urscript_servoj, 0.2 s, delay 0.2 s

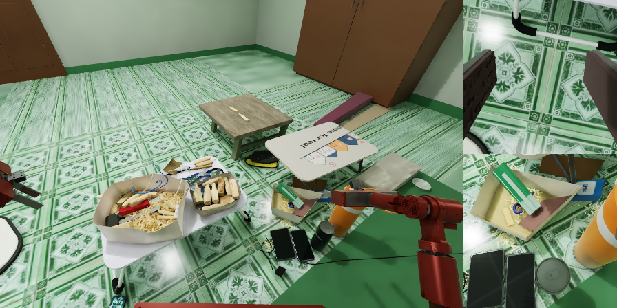R joints 120 -76 -83 -95 16 81 -7, 593 -404 151, 71 1 -71, 2 -100 1, 94. L joints -122 -29 110 -84 -73 87 43, 508 639 203, 23 -19 -96, -74 -68 -4, 52. Torso joints 200. Base. Camera 106 -1 737, 77 1 -64, 1 -100 1
servoj([2.0959, -1.3233, -1.4530, -1.6517, 0.2825, 1.4210, -0.1151]) # right
rq_move(0) # right
servoj([-2.1260, -0.5091, 1.9275, -1.4591, -1.2790, 1.5154, 0.7486]) # left
rq_move(115) # left
set_torso([0.200])
set_base([0.000, 0.000, 0.0000])

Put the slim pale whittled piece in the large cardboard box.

rq_move(119) # left
set_base([0.019, 0.001, -0.0392])
